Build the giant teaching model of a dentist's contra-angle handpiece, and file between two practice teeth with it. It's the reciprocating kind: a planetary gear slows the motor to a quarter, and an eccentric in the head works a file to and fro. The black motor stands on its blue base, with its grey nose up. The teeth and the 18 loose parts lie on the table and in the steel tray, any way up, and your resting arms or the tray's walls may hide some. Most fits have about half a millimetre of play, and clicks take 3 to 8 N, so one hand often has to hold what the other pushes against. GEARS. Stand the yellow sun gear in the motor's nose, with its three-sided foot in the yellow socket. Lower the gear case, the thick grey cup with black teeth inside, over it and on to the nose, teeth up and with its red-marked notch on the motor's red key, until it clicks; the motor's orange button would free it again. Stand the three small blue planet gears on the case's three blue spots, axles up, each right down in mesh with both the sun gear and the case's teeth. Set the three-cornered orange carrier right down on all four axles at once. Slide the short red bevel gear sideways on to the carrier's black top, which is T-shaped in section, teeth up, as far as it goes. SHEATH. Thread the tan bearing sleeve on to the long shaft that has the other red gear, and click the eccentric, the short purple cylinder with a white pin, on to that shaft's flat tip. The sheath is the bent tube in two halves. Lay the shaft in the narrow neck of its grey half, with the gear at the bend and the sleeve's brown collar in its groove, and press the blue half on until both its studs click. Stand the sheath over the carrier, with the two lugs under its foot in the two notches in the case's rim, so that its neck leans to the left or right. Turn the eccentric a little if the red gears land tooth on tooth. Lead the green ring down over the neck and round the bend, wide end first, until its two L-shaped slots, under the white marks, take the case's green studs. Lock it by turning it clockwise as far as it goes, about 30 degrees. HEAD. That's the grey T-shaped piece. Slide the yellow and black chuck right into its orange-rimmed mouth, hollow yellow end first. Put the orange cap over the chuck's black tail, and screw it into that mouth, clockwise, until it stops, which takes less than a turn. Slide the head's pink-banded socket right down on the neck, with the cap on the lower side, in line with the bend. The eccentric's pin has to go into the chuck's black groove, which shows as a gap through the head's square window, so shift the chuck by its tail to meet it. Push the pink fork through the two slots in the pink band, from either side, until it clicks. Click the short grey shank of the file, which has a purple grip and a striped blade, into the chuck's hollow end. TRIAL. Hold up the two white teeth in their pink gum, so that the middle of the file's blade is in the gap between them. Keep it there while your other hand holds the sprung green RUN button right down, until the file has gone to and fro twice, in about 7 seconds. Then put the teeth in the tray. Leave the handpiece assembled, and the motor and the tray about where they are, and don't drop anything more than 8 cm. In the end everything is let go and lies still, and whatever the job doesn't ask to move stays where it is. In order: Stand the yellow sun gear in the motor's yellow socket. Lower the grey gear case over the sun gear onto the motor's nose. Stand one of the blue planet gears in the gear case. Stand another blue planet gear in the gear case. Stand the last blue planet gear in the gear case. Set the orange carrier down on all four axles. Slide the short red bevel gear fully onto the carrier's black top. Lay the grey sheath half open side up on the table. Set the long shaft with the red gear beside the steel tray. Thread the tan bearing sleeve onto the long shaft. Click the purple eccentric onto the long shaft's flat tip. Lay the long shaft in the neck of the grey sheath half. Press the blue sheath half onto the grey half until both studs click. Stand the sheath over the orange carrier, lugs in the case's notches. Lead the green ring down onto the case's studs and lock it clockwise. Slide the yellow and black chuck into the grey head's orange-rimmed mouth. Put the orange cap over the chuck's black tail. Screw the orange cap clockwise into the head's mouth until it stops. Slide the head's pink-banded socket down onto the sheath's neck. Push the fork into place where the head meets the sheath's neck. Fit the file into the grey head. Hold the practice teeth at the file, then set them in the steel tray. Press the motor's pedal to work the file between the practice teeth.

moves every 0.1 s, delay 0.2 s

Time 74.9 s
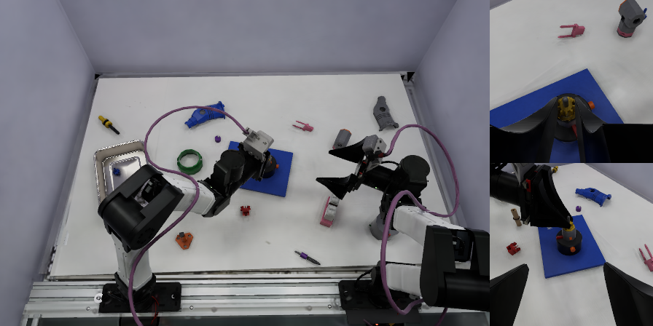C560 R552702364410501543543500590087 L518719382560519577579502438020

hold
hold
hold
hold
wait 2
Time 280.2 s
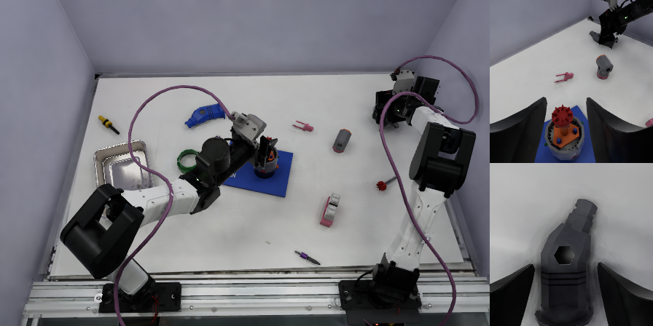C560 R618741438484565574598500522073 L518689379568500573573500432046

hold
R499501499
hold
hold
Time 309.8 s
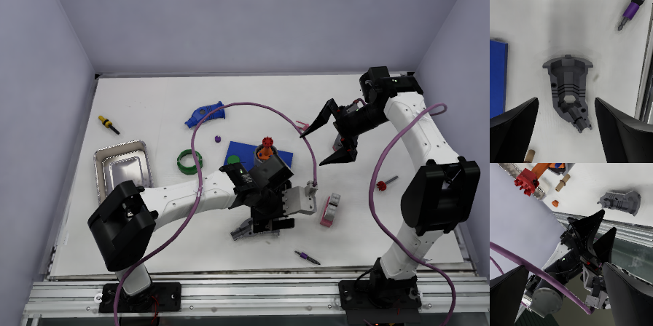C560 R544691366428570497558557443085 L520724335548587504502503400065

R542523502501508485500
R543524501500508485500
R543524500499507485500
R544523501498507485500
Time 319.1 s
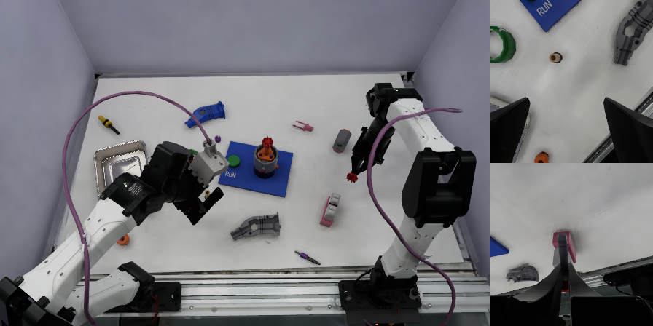C560 R577720366492599493586503449007 L472702341544577547565509425085

R467487497510481497493 L463497494497479498500
R474488499509485497493 L470499494497482499500
R468488499511483498493 L467495496498480498500
R467489501512482498493 L467493496499479498500
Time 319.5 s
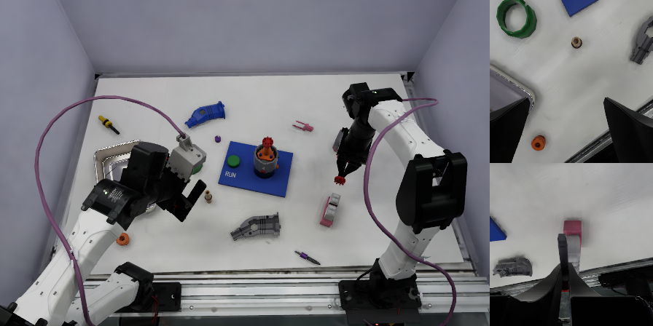C560 R567718363495600495594503466007 L461700342535576555579508439085

R474490503511485498493 L473494497499482498500
R467489502513483499493 L471489498501480497500
R465489503514483499493 L470485499502479497500
R472489505514486500493 L475486499502482497500
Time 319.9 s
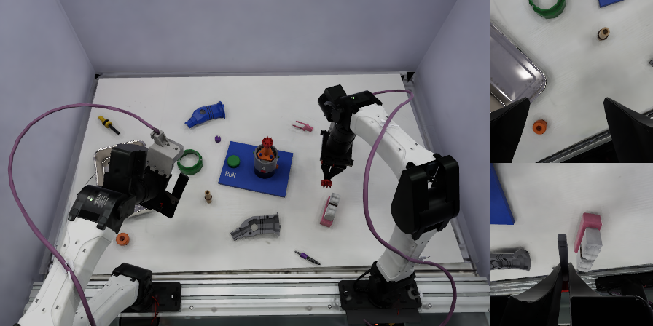C560 R557717361497600500599503483007 L452699342524575561589507455085

R465488504515484501493 L472484500503481497500
R464488505516483501493 L471485499503480497500
R471490506514486501493 L475487499502483497500
R464489505516484502493 L473485499503481497500
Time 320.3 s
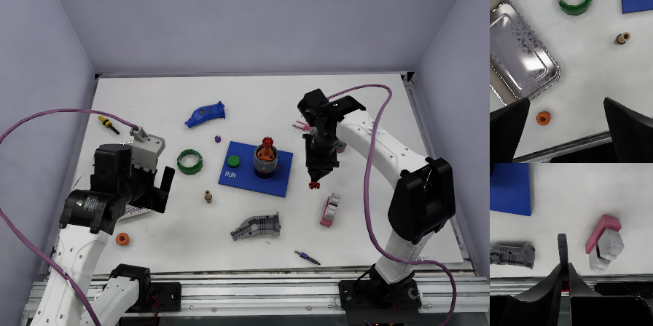C560 R548716360497600508600503499007 L443695342514574566596507472085

R462489506517484503493 L472484500504480497500
R467489507516487502493 L477486499503483497500
R461488506517485503493 L473485500504481497500
R459488507519485504493 L472484500504480498500
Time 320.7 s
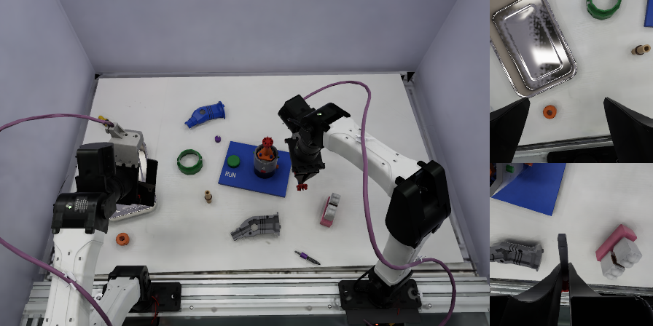C560 R538716358495599516599503516007 L434692343503572569599505491085

R465488509518488504493 L475486500504482498500
R459488507519487506493 L475485500504482498500
R457488508520487506493 L475485500505482498500
R461488509519489506493 L478486501504484498500
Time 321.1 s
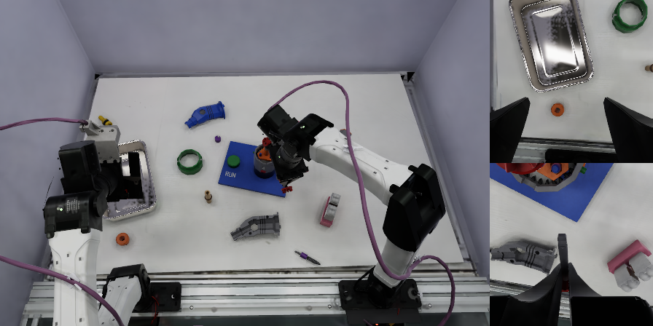C560 R527715357490596525595502531007 L426689343491569571600504509085

R456486508520488508493 L479487501505485499500
R453487509521488509493 L481487503504487499500
R458487509520490508493 L483488503504489499500
R453486508521490510493 L483486504505489499500
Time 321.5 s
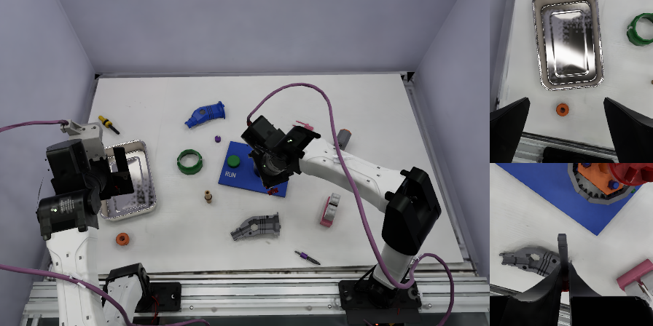C560 R517715356483592534590500544007 L420686342481568571597503523085

R450487509522490511493 L484487504505490500500
R455488509521492510493 L487488504506491500500
R450487509522492512493 L487487504506492500500
R447488509523493513493 L488486504506492500500
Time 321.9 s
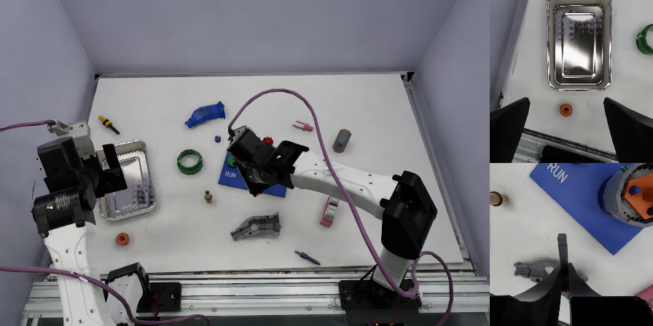C560 R506716355474586544584498554007 L416685342475568569595502532085

R451489510521494512493 L489487504505493500500
R448491508522495513493 L493488505505495500500
R445493508523495514493 L495490504505496501500
R452493508521497514493 L496490504505497501500
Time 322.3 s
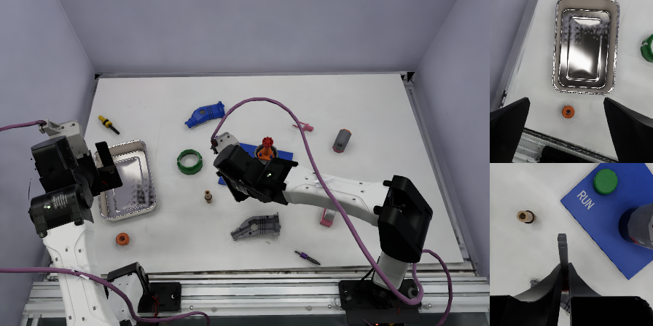C560 R494715354463576553579495561007 L413684342472567569593502537085

R448492507522497516493 L496491504504497501500
R446489508523499518493 L497492504504497500500
R451486508521500517493 L497492503503497500500
R449488505521501519493 L498493502503498500500
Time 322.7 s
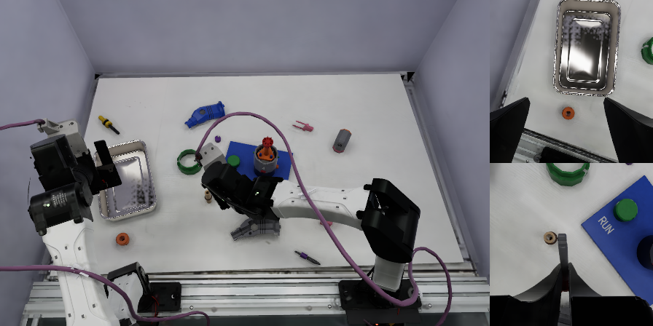C560 R483718353454564561575491565007 L412684343471567569593501538085

R448487505522502521493 L499496501
R457486506519503520493
R457488504520504521493
R457487503521505523493
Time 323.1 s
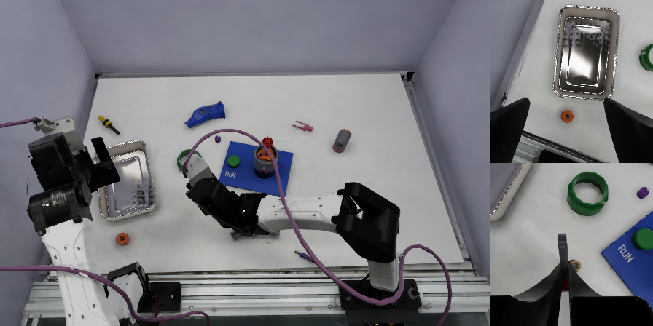C560 R470721353447549569575489565007 L412682344470565570592500540085

R457487503521507525493
R461491500519507525493
R469485501516508524493
R473476504515508525493
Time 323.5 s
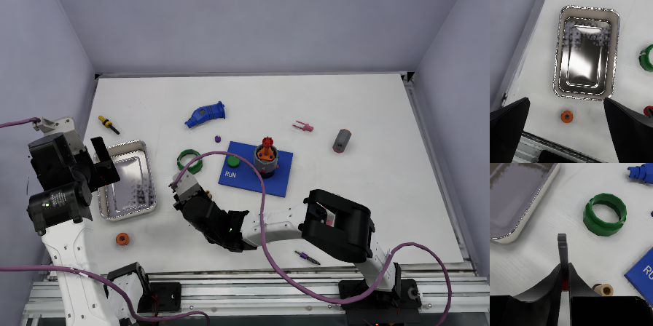C560 R460727352443532576577487563007 L412682344469565570592500540085

R478470505513508525493
R481471504511508524493
R486478501509506520493
R488484500507505518493
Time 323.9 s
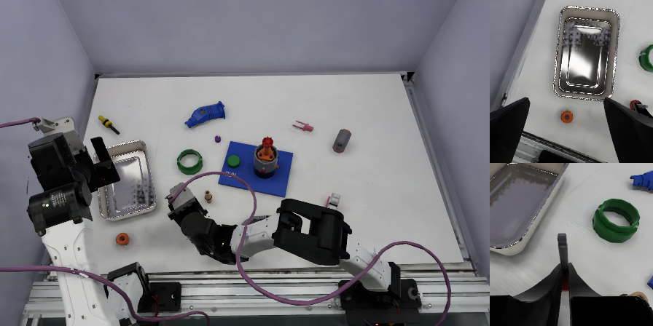C560 R454731353445517581581489557007 L412682344469564570592500540085

R490484499505503515493
R491485500504503513493
R491484499503502512493
R491485499503501511493
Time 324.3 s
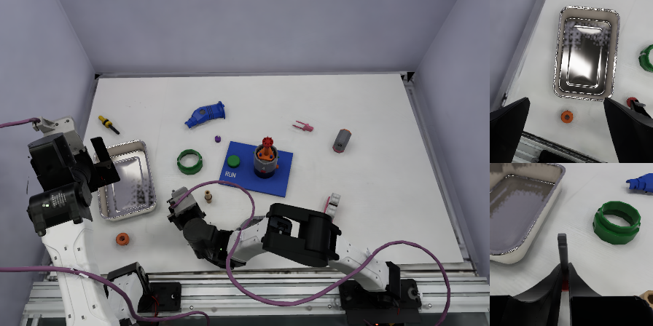C560 R453733353447510584584493554007 L412682344469564570592500540085

R492490499503501510493
R493492499503501509493
R493493499502501509493
R492490499502501509493
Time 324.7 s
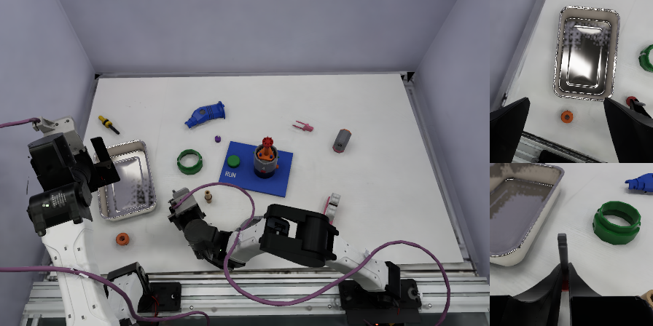C560 R453733354447508585585494553007 L412682344469564570592500540085

R492485499502501510493
R492483499502501510493
R492483499502501510493
R492483499502500509493
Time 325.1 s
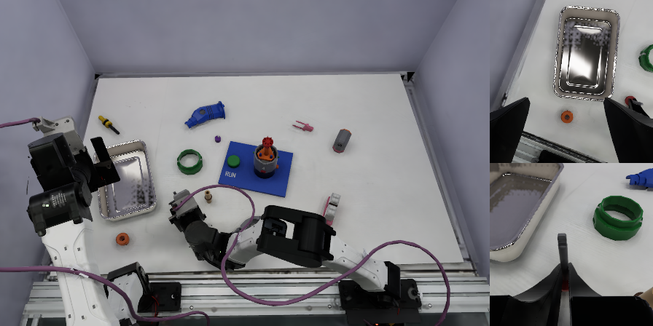C560 R453736354448508585585494553007 L412682344469564570592500540085

R492484499502500509493
R493485499502500508493
R495489498501500506493
R497494498501500503493
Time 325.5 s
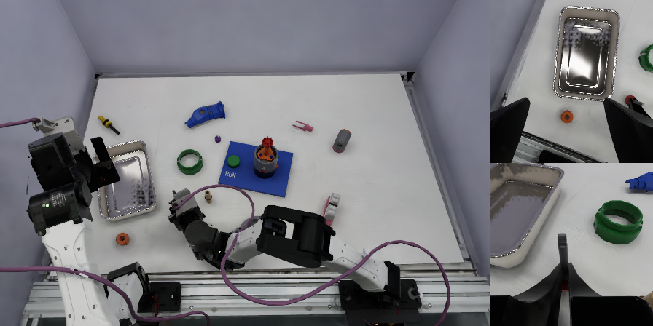C560 R452733354448505585585497552007 L412682344469564570592500540085

R499499498
hold
hold
R500502500
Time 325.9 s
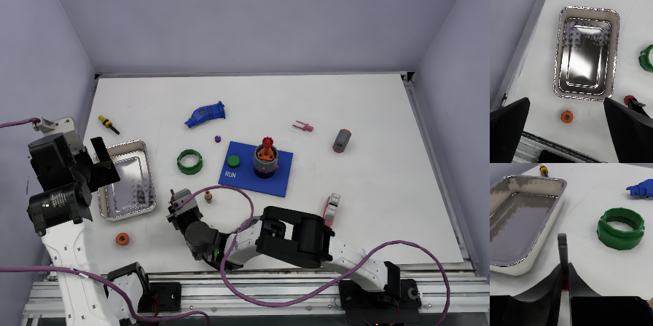C560 R451731353448501585585500552007 L412682344469564570592500540085

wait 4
R500506500
R500510499499501500493
R500512498
R500512498499502500493
R499508497
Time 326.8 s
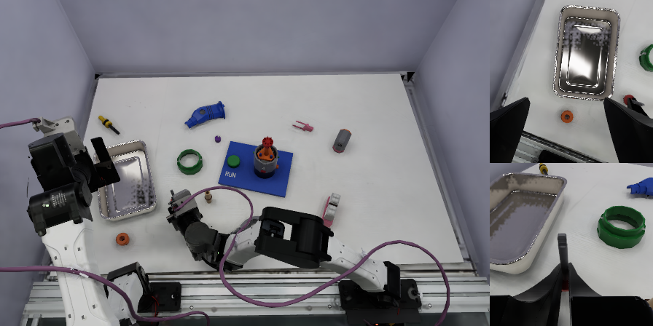C560 R451733353448502585585499552007 L412682344469564570592500540085

R498505498500502503493
R499505499500501503493
R500503500
R501502500
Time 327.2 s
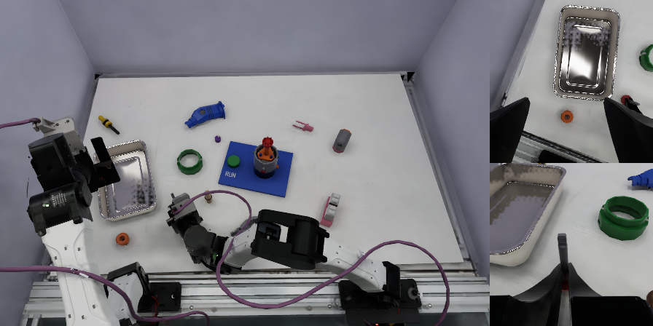C560 R451736353449503586586499551007 L412682344469564570592500540085

R501502500
R501502500
R501502500
R501502500
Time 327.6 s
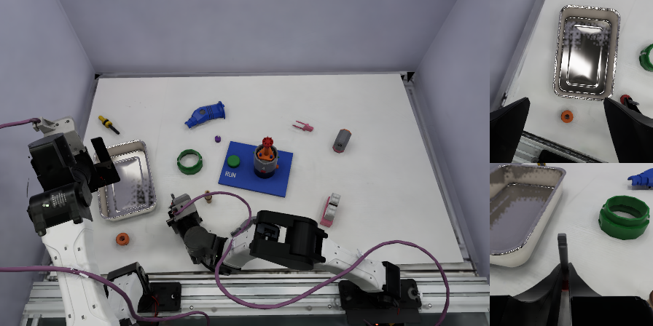C560 R451736353450502586586500550007 L412682344469565570592500540085

R501502500
R501502500
R501502500
R501502500
R501502500
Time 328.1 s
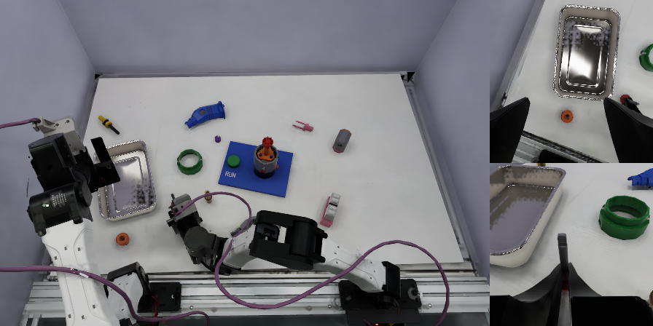C560 R451736353450501586586500550007 L412682344469565570592500540085

R501502500
R501502500
R501502500
R501502500
R501502500
R501502501
R502501503
R502501503500501499515
R502501503500501499515
R502501503500501499514
R502501502
R502500503
R501500502
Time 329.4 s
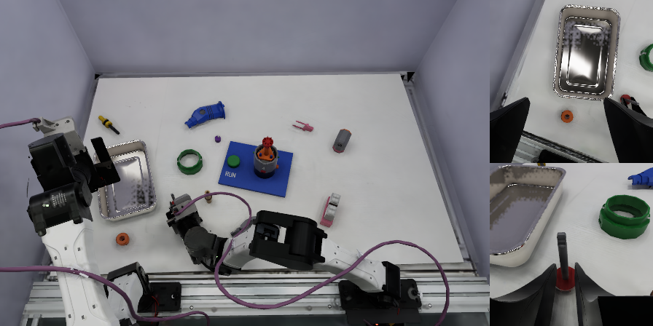C560 R451737353450501586586501550021 L412682344469565570592500540085

R501500502
R501500502
R501500502
R500494500
R499488499
R499478498
R499466499
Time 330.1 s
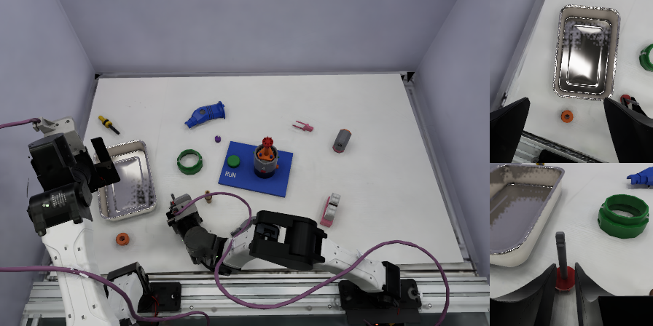C560 R451737353450502587587500550021 L412682344469565570592500540085

R498453499
R498441499501499504500
R497447499501499505500
R498461498501499504500
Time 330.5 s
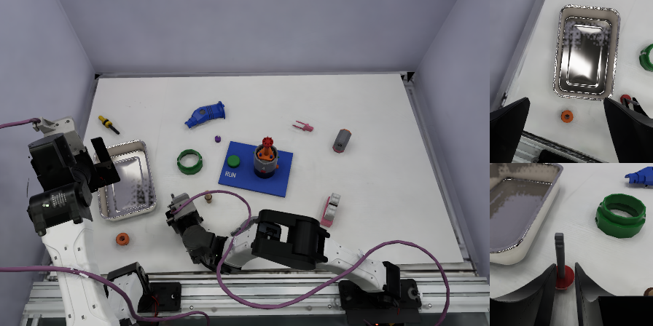C560 R452735353451504587587497549021 L412682344469565570592500540085

R498476498
R499485498
R499484498
R499483498
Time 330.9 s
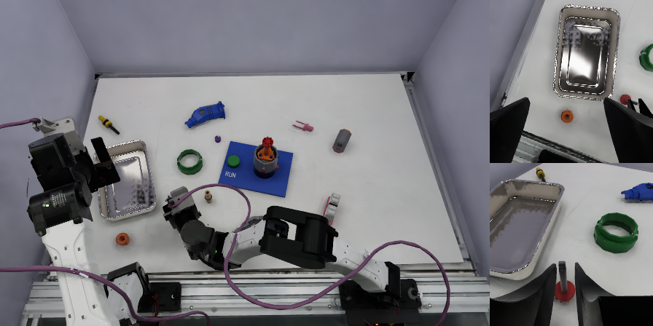C560 R451727353451503587587499549021 L412682344469565570592500540085

R499482498501499503500
R498482498501499503500
R497486498
R498494498
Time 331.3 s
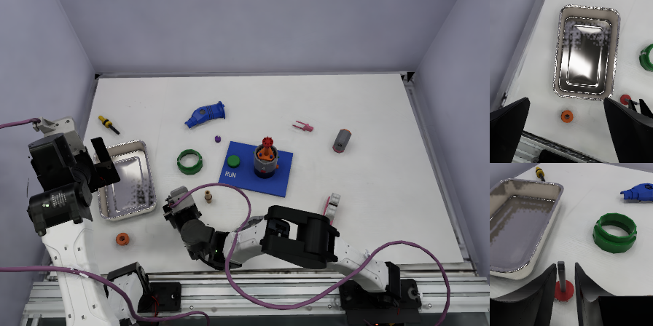C560 R451726353451503587587499549021 L412682344469565570592500540085

R498501498
R499503498
R499503498
R499503498
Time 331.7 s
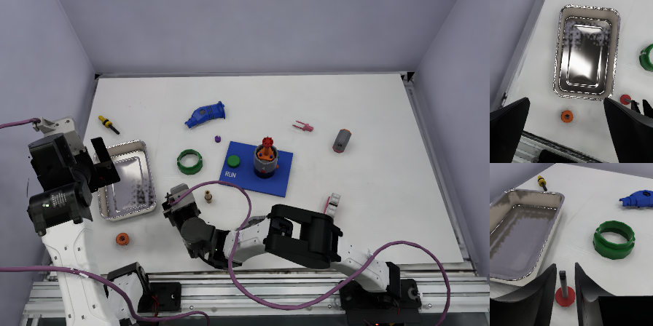C560 R451722353451501587587501549021 L412682344469565570592500540085

R499503499
R499503499
R499503499
R499503499
R499503500
R500503500
R500503501
R500503500
R500503501
R500494500 L513507503498507500500
R500485500 L527514505496514499500
R500483500 L529516505496515499500
R512477495500495500540 L534517506495518499500
R524470490500489501540 L536517506495519500500
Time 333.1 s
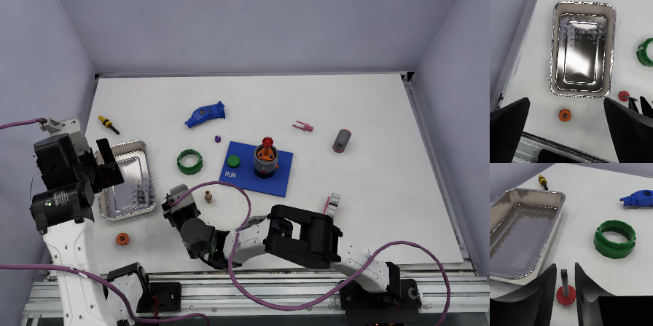C560 R451723353450502587587500550021 L415685344474567570594500535085

R525468490501489502540 L531514506496516500500
R526464489501486505527 L531515506496516500500
R527468489501484507521 L529515507496515500500
R535478487501483504509 L531515508496516500500
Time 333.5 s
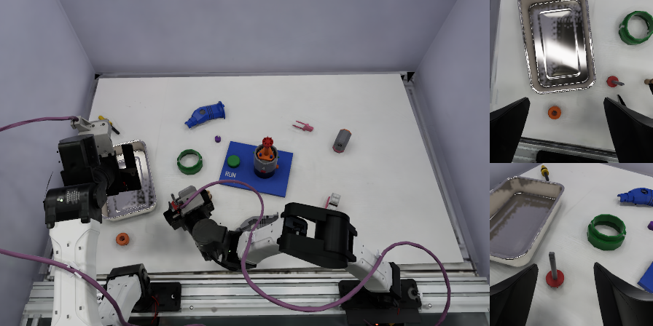C560 R458720349444505583583497556070 L425690346487571570598501518085

R536476486501482505500 L533515509497517500500
R535471486501482507500 L533514511498517500500
R535471484501481507500 L534514511498517500500
R535472483501481507500 L538515512498519500500
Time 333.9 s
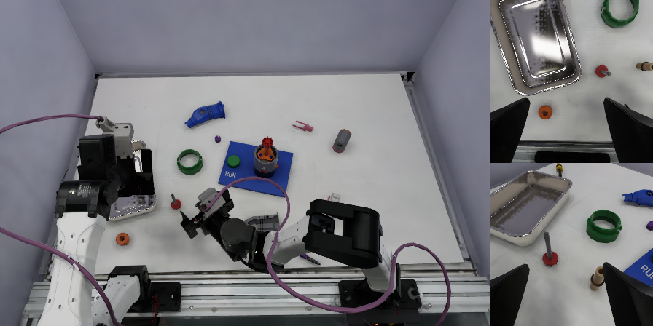C560 R469718344431507573572496569085 L434696347498575566600501503085

R535473481501481507500 L541516513498520500500
R530478483501484506500 L538514512499518500500
R526479484501485506500 L540514512498518500500
R524481485501486505500 L541515512498518500500
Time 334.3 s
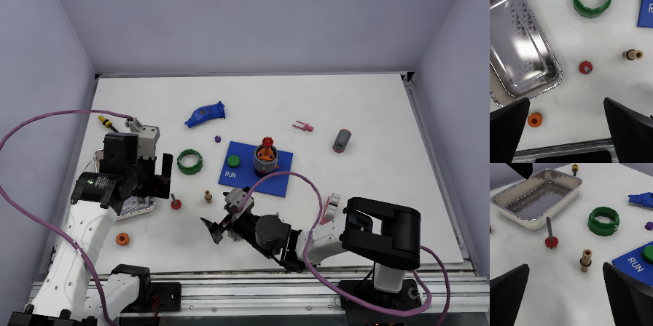C560 R482714339420506560560498580085 L444702349508579561599501485085

R523485487501488504500 L540515512498517500500
R525486487501489504500 L542516512498517500500
R525488486501489503500 L543516512499516500500
R520493489500492501500 L535511510500513499500
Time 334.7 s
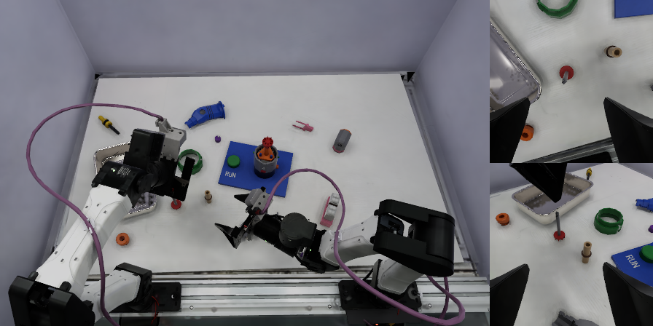C560 R490709335414503550550499586085 L455708351517583554595501469085

R518494490500492501500 L534510509500512499500
R516497491500493500500 L530507509500511499500
R516503493499494498500 L529506508500510499500
R512502496499496499500 L527504509501510499500
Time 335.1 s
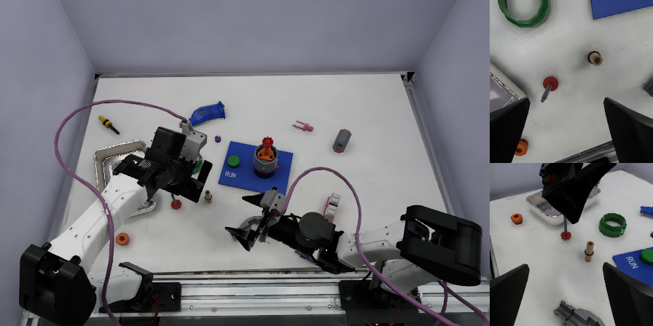C560 R495706331410500543543500590085 L463713353521585548591501458085

R506502498 L525498510502508498500
R504505499 L525495510503508498500
R504505500 L523494510503507498500
R504504501 L522492510504506497500
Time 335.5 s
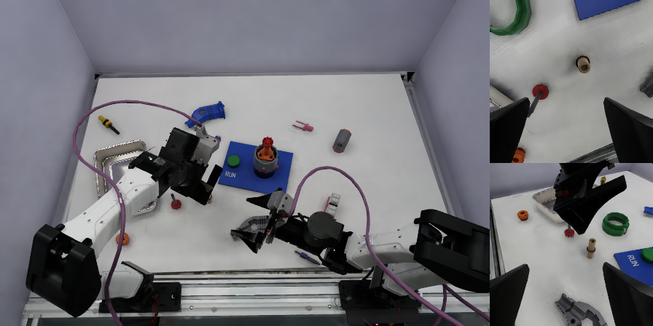C560 R498705330408500540540500592085 L468718353523588542588501452085

R504504501 L520491511504506497500
R503503501 L520491510503506497500
R502501501 L520491510503506497500
L519491509503505497500
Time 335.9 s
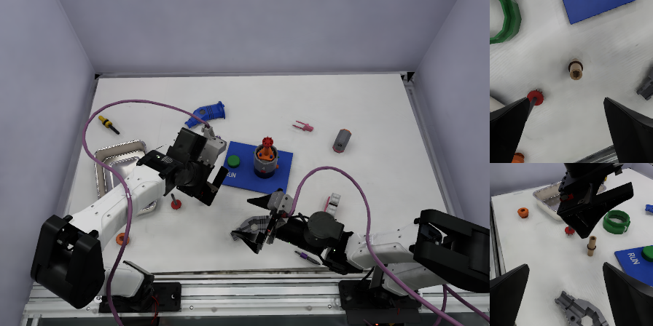C560 R499706330408501539539499592085 L471720354524588540586501449085

L517490508504504497500
L515489508504504497500
L513488508504503497500
L512489508504503497500
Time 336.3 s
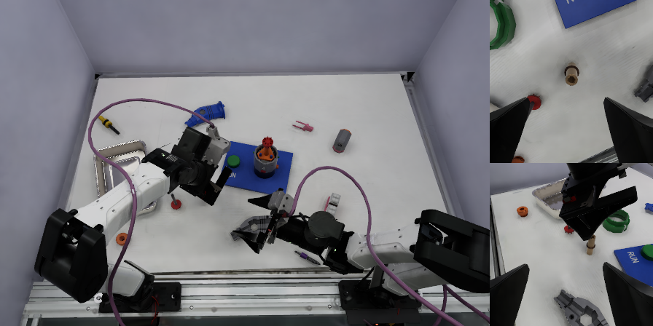C560 R499706330408501539539499592085 L473721354524589539585501447085

L512489508504503497500
L512489508504503497500
L511490507503503497500
L507493504502502498500
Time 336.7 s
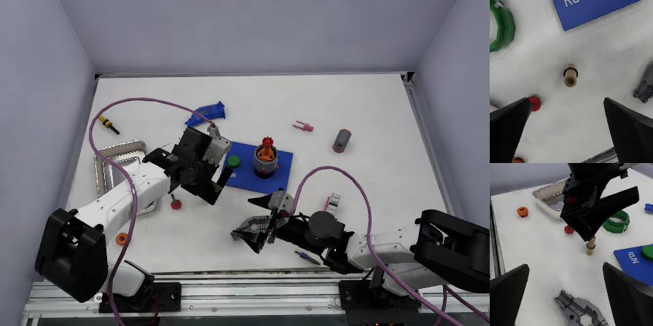C560 R499706330408501539539499592085 L474720355525588540584501446085

L503498501
hold
hold
hold
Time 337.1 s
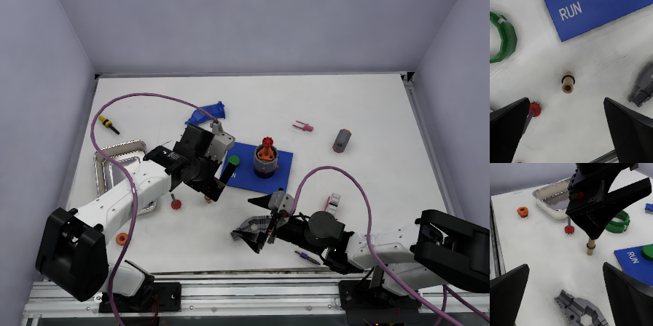C560 R499706330408501539539500592085 L477718357528587542583500444085

hold
L499512499500500500460
L498520500500500500460
L498524499499500500464
L496529497498500501491
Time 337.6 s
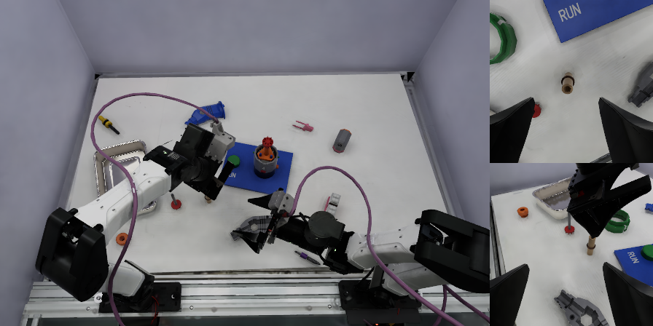C560 R499706330408501539539500592085 L477718357528586543583500444060

L496526497498500501494
L496524498
L496521498
L495519498
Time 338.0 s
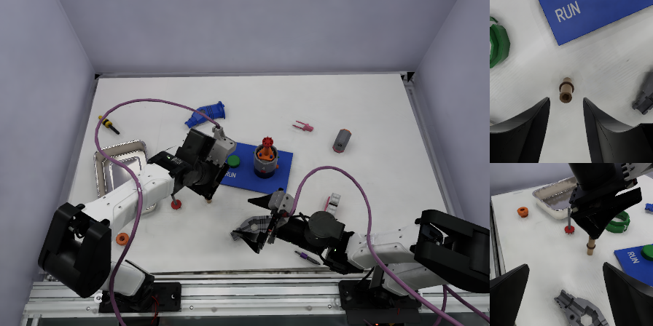C560 R499706330408501539539500592085 L477724357529586542582500443038

L495518497
L494516497
L494517496
L494517496
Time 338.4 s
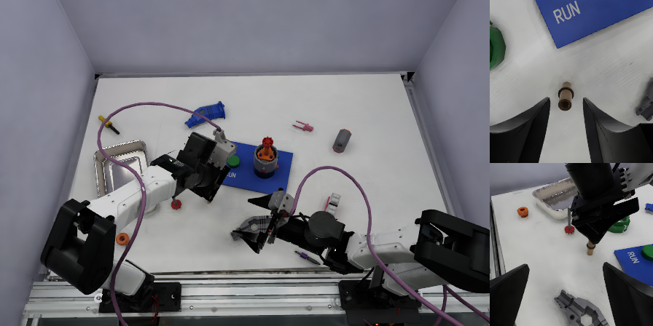C560 R499706330408501539539500592085 L478727358529586542582500443038

L493516495
L493513495
L493510495
L493510495
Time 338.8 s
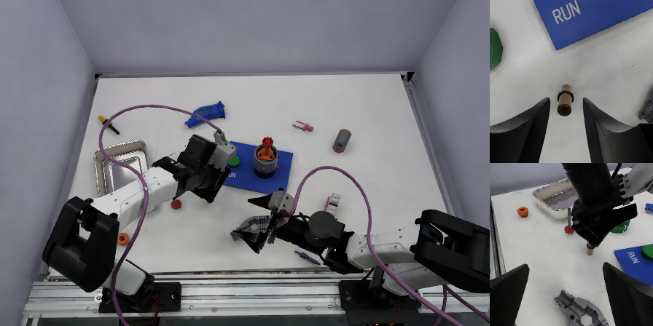C560 R499706330408501539539500592085 L478729358529586542582500443038

L493510495
L493510495498499502500
L493509495
L495505497
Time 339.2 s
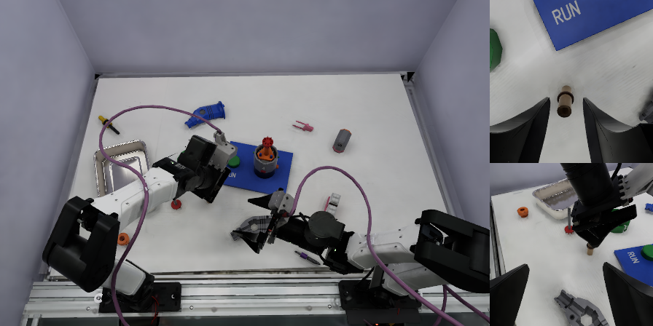C560 R499706330408501539539500592085 L478730358529586542582500443038

L497502499
hold
hold
hold
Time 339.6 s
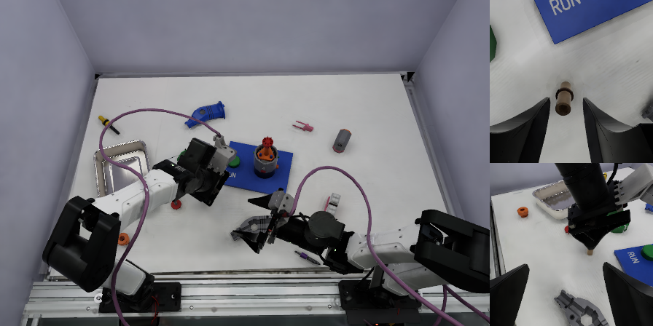C560 R499706330408501539539500592085 L477732356528587541582500443038

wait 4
L499500500500500500462
L499500500500500500462
L500500500500500500476
L500500500500500500485
L500500500500500500485
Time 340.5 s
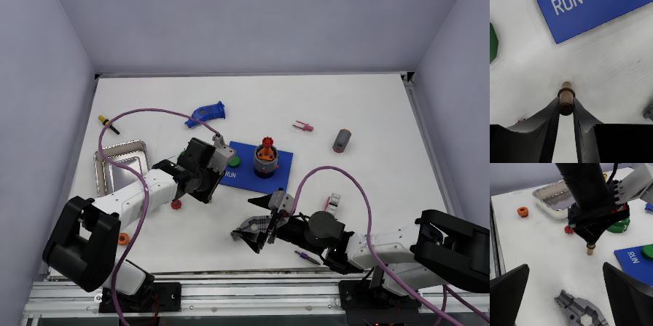C560 R499706330408501539539500592085 L477732357528587541582500443015

L500500500500500500485
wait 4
R490510505 L501492499
R480520509 L502483498
R478521510 L502482498
R473514513 L499467499
R469500515504501508500 L498453502
